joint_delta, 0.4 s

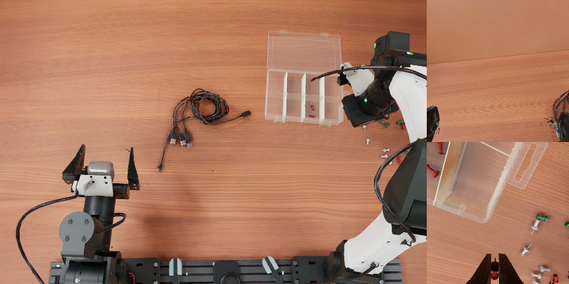R joints -10 108 81 -62 0 -28, 344 -313 83, 1 0 -100, 29 -96 1, 7. L joints -3 0 0 -5 0 7, 244 240 173, 100 -3 -9, -4 -99 -13, 93. Camera 43 19 881, 30 1 -96, -1 -100 -1

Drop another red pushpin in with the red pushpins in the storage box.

R600546550482501597493
